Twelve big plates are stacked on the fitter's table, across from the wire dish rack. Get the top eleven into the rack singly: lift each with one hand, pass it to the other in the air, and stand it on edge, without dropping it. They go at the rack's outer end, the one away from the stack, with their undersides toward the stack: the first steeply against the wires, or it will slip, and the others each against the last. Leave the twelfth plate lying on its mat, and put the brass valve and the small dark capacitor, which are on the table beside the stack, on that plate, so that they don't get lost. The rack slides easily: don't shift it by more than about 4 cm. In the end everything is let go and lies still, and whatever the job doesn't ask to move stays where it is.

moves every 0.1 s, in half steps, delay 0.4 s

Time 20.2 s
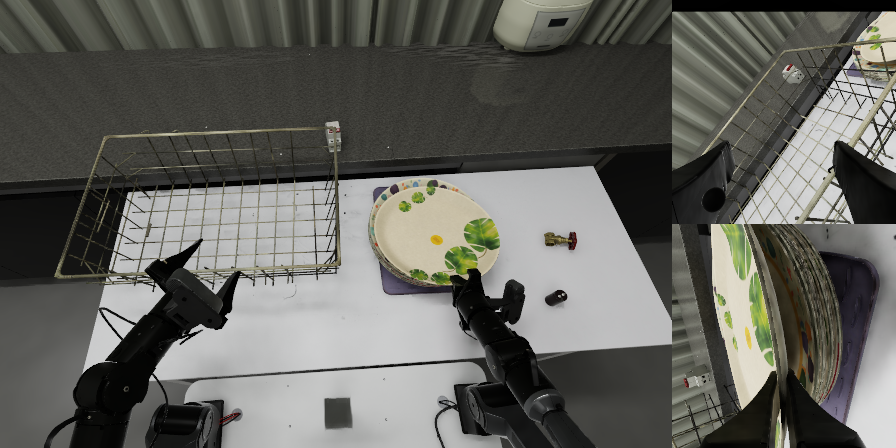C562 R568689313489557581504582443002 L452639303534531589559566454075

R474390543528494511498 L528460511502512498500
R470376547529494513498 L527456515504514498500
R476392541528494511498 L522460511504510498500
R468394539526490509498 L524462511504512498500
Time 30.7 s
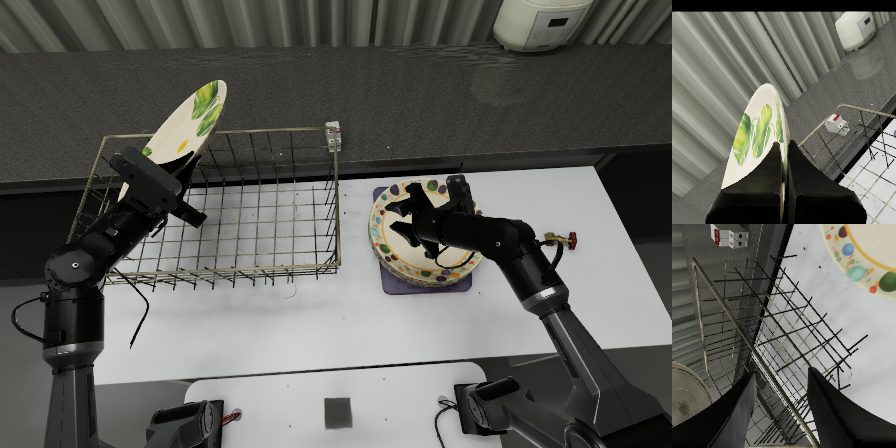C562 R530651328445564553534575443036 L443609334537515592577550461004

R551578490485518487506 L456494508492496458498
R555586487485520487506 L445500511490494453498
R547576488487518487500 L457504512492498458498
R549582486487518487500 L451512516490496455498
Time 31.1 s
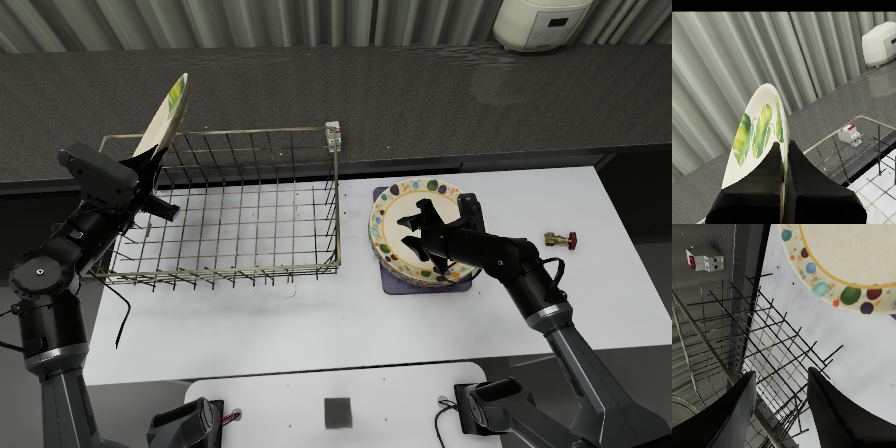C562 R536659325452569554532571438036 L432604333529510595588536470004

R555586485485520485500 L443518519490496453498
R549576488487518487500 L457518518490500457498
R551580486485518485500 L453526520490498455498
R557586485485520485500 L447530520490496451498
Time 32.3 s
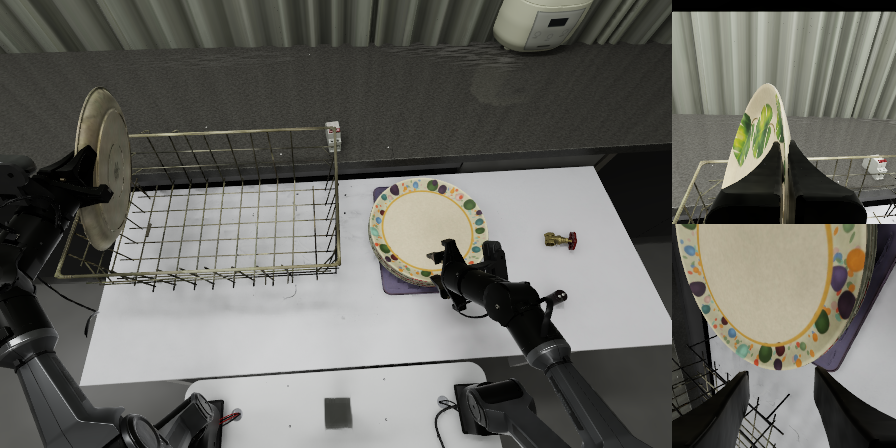C562 R556683315476580556521560423046 L402610336507511599599489494004

R528560499488508489505 L489536512496504466498
R526558505488508489505 L493534512495504468498
R526560507488508489500 L493536512495504468498
R524558505488506489500 L493534512495504468498
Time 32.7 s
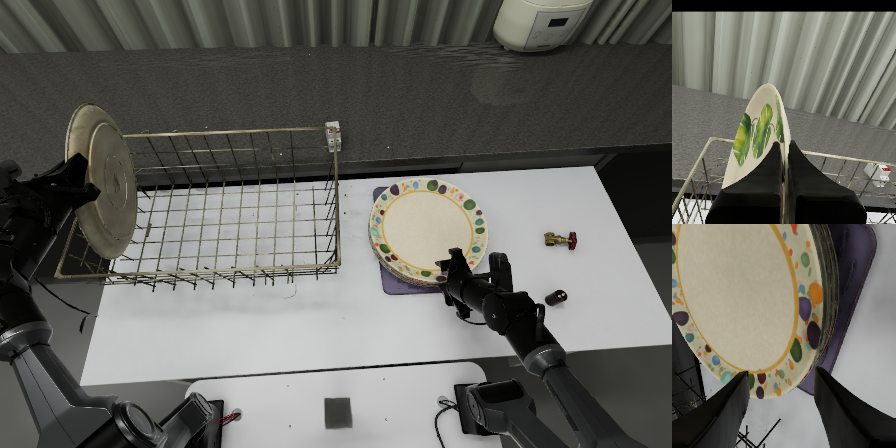C562 R561689314483580557517559421046 L395616337503515599597475501004

R522556503488504489500 L498532510497506472498
R520552501490504490500 L500530510497506474498
R520552499490504490500 L502528510497506474498
R518552499490502492500 L502526510497506474498
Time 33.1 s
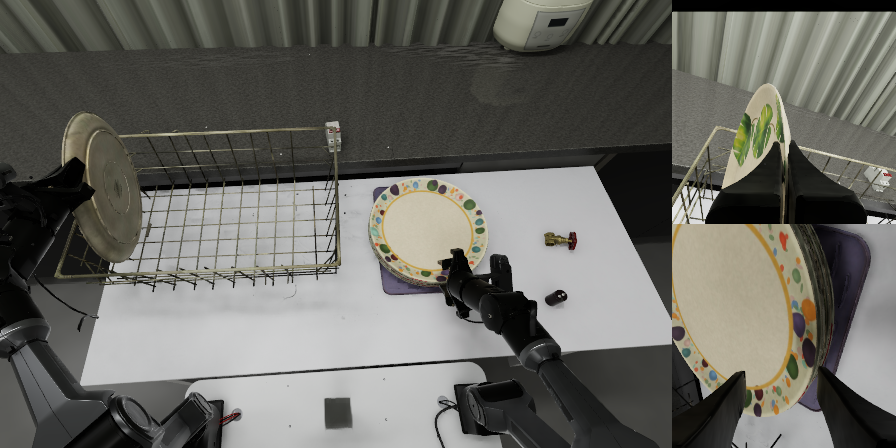C562 R563692316486581558514559421051 L392619337501518598595469505004

R516550497488500491500 L502526508497506474498
R512544495488500491500 L508522508499506476498
R510542490488500491500 L512518507501508480498
R510538490488498491500 L514516507501510482498
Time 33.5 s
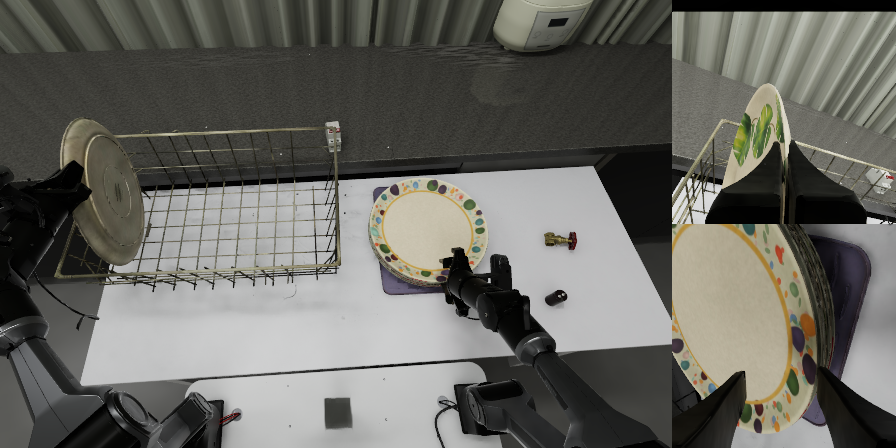C562 R564695318489580558512559420051 L389621338500519598593465507004

R510538490488496491500 L516514507501510482498
R508538490488496491500 L518514507501510482498
R506530490492496494500 L518512509501510482498
R504518494496498496500 L518510507501510484498
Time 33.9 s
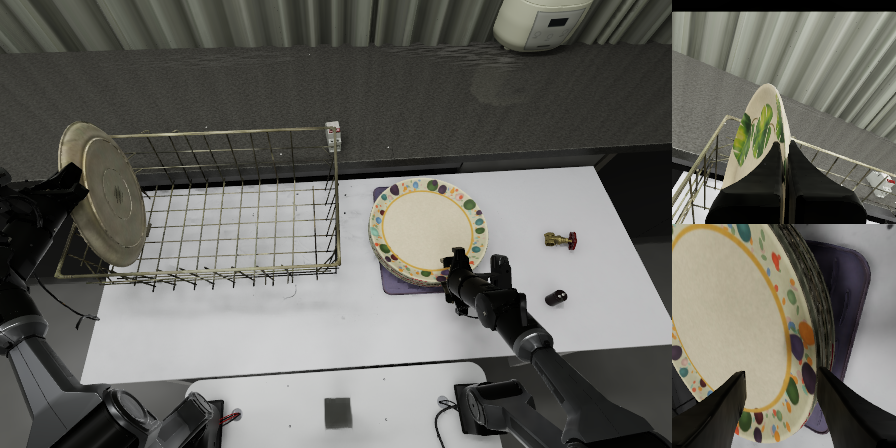C562 R565696318491581558511559420051 L388623338498520598592463509004

R502508496 L516506505501508488498
R502504498 L512502501500506492498
L506500500
hold
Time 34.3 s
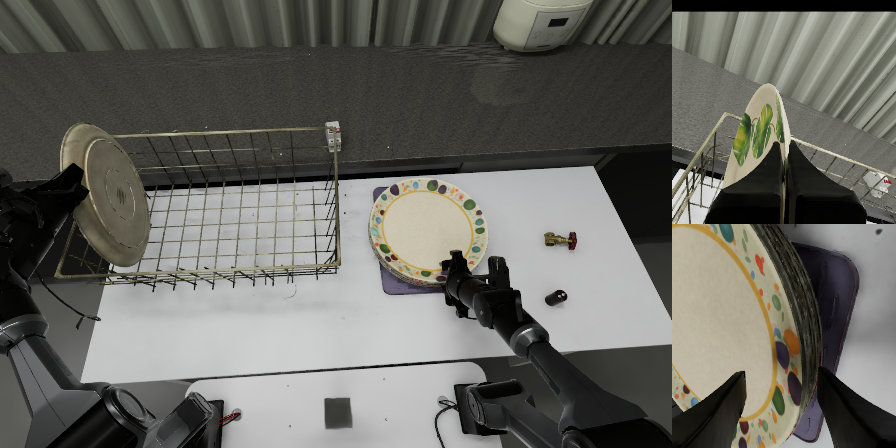C562 R566700317492583555514555418051 L388624338501520598591459507004

hold
hold
hold
R500522492496500500500 L476512501498508504498
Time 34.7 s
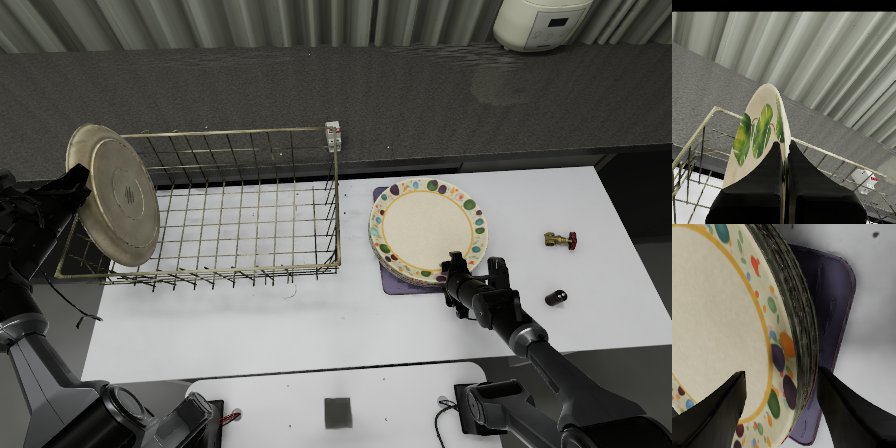C562 R566700317492583555515555418051 L390624338504520598590456505004

R501544486494500500500 L452526502494516506498
R500550490 L438532505490524508498
R498546500 L440530505490530508498
R498530506504500500500 L466524502494524506498
R498526500 L490520498498516506498
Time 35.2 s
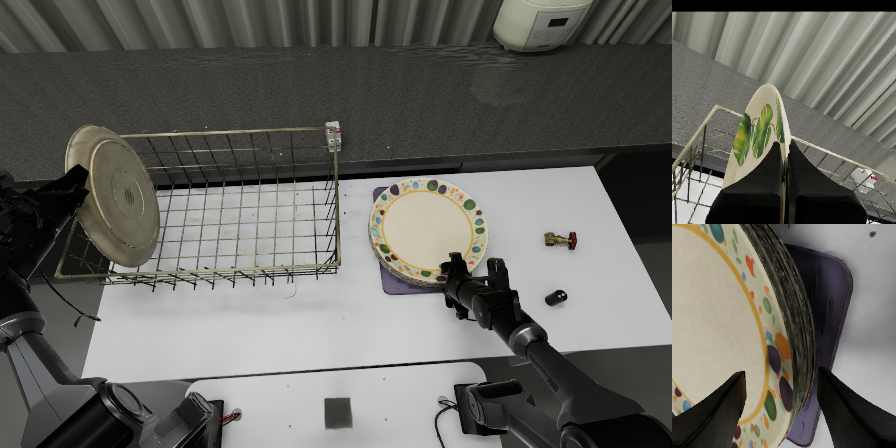C562 R566703316493584553515554417051 L386627339507522597589455504004

R503532476 L506512496500508506498
R506538456 L512510497502506506498
R509532444496500500500 L502512498500504504514
R509526434496500500500 L494514498500504502509
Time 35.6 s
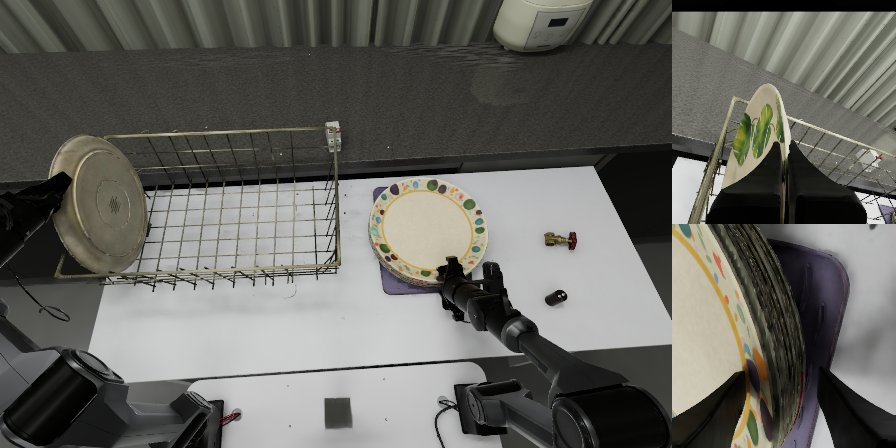C562 R566708318492582556514557419051 L376633340517526595589455497004

R512524424496498500500 L484514497
R512524420496498500500 L478510497
R509522434500498500487 L474508495
R508520448504500500487 L476506495500500502500
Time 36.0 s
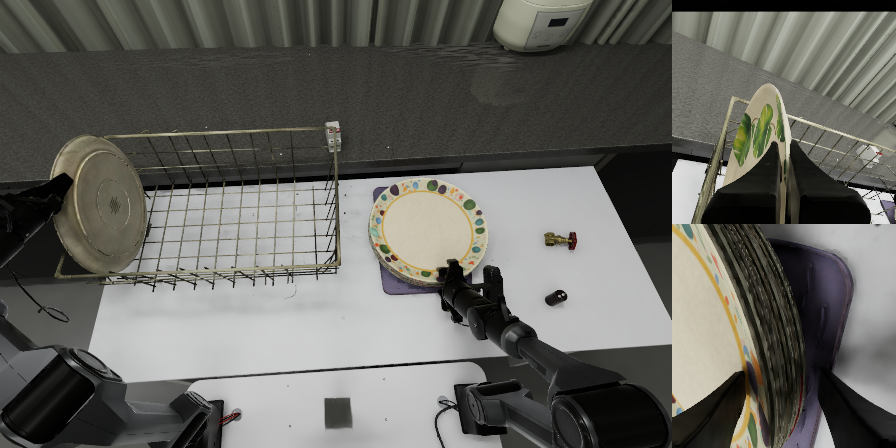C562 R566708316491577563513563424052 L377633340518526595590457495013

R508520460504500498478 L478508495498500502505
R507520468504500498483 L482508495498502502505
R505508480504500498476 L484508495500502502512
R503496488506500500483 L484510495498502502510
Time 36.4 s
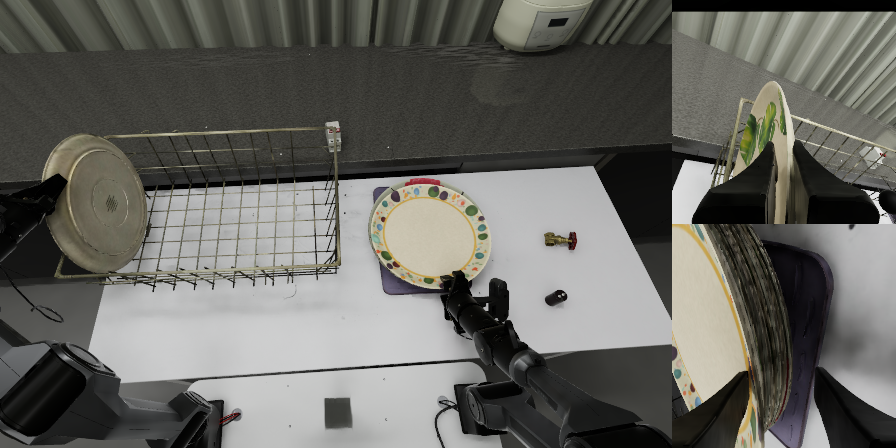C562 R566704312489569571512572432041 L371634340517525595590456495012

R503496486500498500489 L486510497498500502515
R503498486 L486508497498500502511
R501500486494500498494 L484498495498500504513
R501500486494498496495 L480486495498498508508
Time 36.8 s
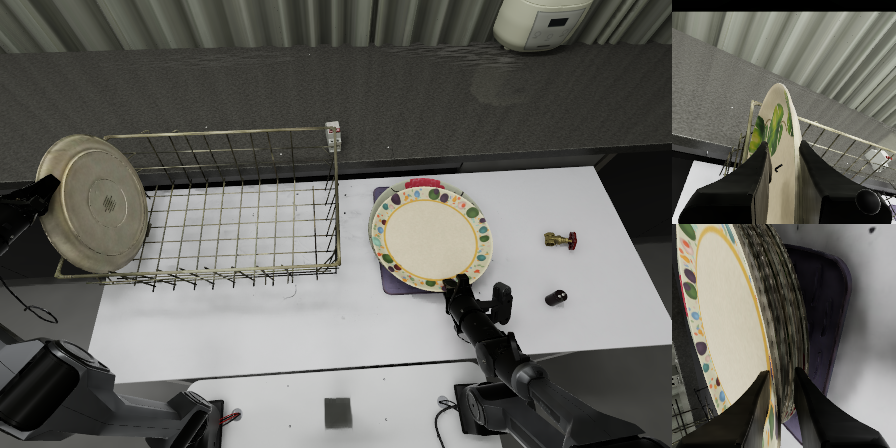C562 R567701313488560579510580440009 L367635340516525595590456497026

R501492488496498494500 L476460493498494510506
R500480490500498498500 L472442491495492512500
R500476494504498498500 L476440491495492512500
R499446518510504506497 L484422489496488508500
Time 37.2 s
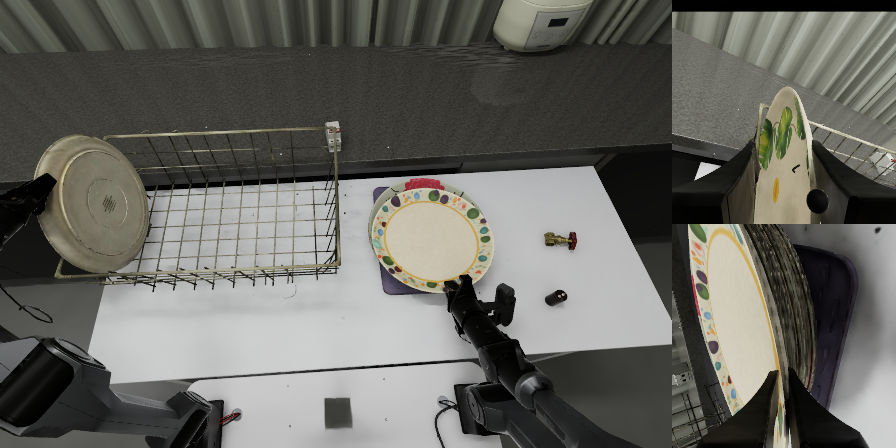C562 R567699312488559580509581442004 L363634340514525596590457498043

R500418540516508511497 L490404490496482504500
R498404550519508515498 L524422495495490512500
R496396552523508515498 L554452499495500522500
R496386554529508515498 L568478503495508528500
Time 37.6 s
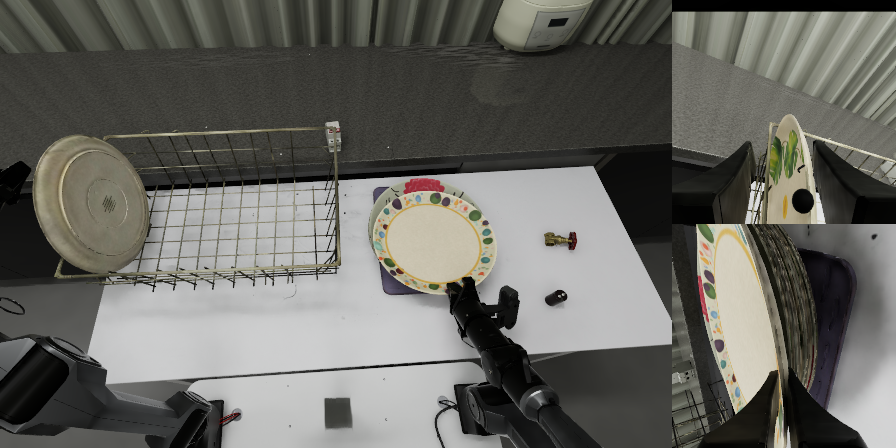C562 R567695311488558581509582443003 L359623339508526596593463502045

R491374556531504513498 L578484504495510532500
R487368555533502514498 L580488502496510536500
R486374549531502513498 L572492501496510534500
R480372547531498515498 L570494501498508536500
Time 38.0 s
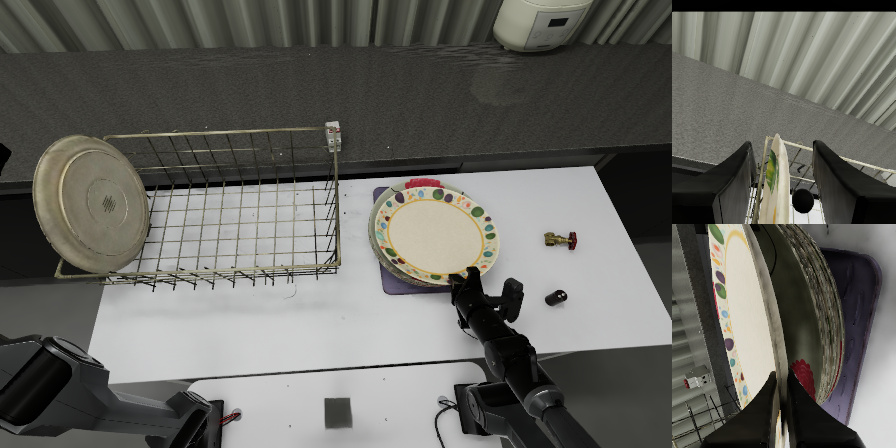C562 R567687315489557582501582443002 L364612339505527596595469504045

R472368545529494515498 L570496501498508536500
R470372541529492513498 L562498503498506534500
R464370540528488511498 L562500503500506534505
R458372540526484509498 L564504503502506534505
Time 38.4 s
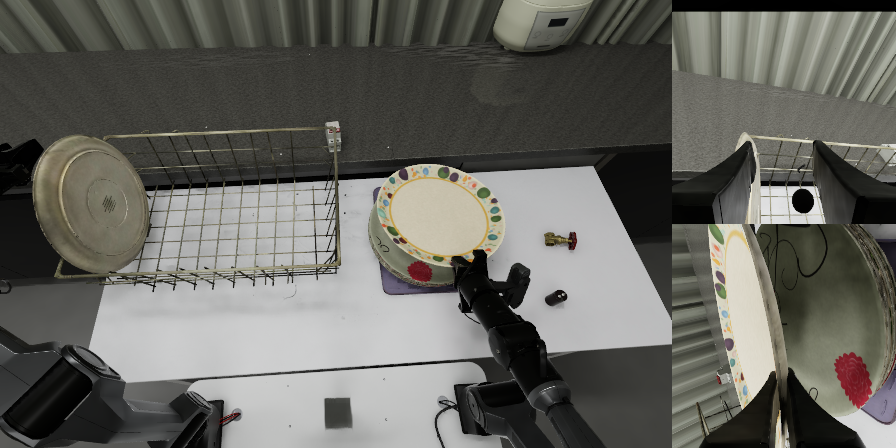C562 R566676320488551585496585448002 L379610339511530595599484494045

R458378538526484507498 L556506503502504534500
R450382538524480505498 L556506501502504534500
R444384539522480503498 L560508501502506536500
R446390536522480503498 L552510502500504534500
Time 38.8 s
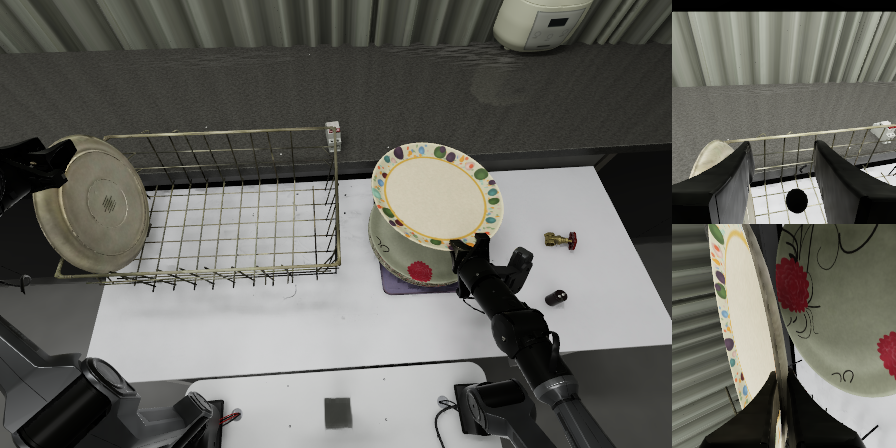C562 R561664325481547586494587451002 L394608339515532593599500484050

R442394533520478503498 L552514500502506534500
R436396533520476503498 L554516500502506534500
R436400531518478503498 L548516502505504532500
R432404531518476503498 L548516502504506534500
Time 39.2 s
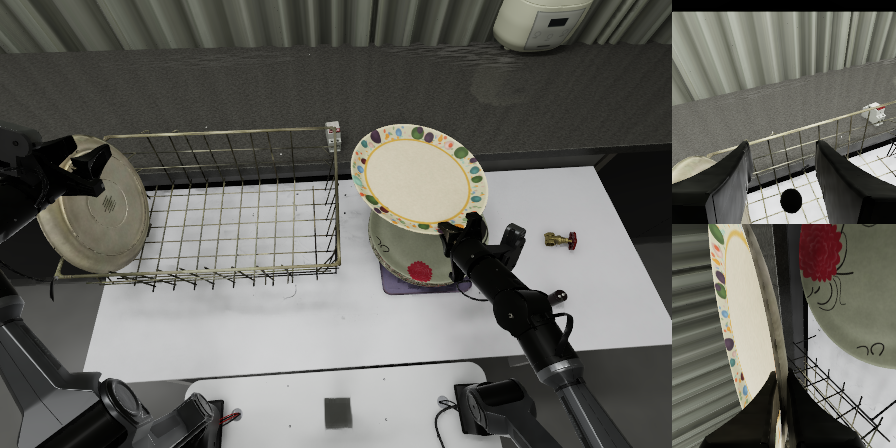C562 R552654329470545584499588453002 L408608338519534592595517474050

R427408531516474503498 L548518502506506534500
R433412527516476503498 L542518502507504532500
R427414525514474505498 L542520502508506534500
R423414524514472507498 L546520502510506537500
